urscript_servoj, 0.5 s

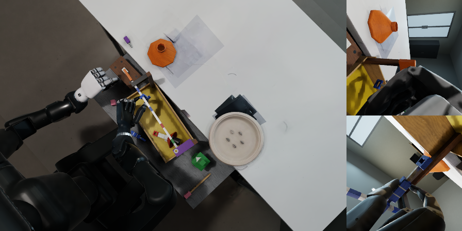R joints -77 -8 107 3 -114 -2 39, 450 139 92, 99 17 -3, -14 74 -65, 16, tips -6 88 178, -15 127 187, -23 87 125, -40 84 125, -57 84 116. L joints -4 25 -13 -4 74 5 42, 421 239 145, 91 -35 -22, 20 -10 97, 0, tips 21 106 167, 22 136 171, 26 104 118, 46 107 114, 62 108 107. Camera 437 -63 1102, 6 8 -100, 80 -61 0
servoj([-1.3484, -0.1367, 1.8616, 0.0582, -1.9909, -0.0300, 0.6739]) # right
rq_move(208) # right
set_thumb([-0.006, 0.088, 0.178]) # right
set_index([-0.015, 0.127, 0.187]) # right
set_middle([-0.023, 0.087, 0.125]) # right
set_ring([-0.040, 0.084, 0.125]) # right
set_little([-0.057, 0.084, 0.116]) # right
servoj([-0.0761, 0.4401, -0.2306, -0.0709, 1.2847, 0.0858, 0.7317]) # left
rq_move(255) # left
set_thumb([0.021, 0.106, 0.167]) # left
set_index([0.022, 0.136, 0.171]) # left
set_middle([0.026, 0.104, 0.118]) # left
set_ring([0.046, 0.107, 0.114]) # left
set_little([0.062, 0.108, 0.107]) # left

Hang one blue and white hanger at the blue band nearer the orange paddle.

servoj([-1.3531, -0.0673, 1.8432, 0.1404, -1.9676, -0.0420, 0.6495]) # right
rq_move(255) # right
set_thumb([-0.007, 0.088, 0.178]) # right
servoj([-0.0753, 0.4404, -0.2303, -0.0709, 1.2847, 0.0859, 0.7344]) # left
set_thumb([0.021, 0.105, 0.167]) # left
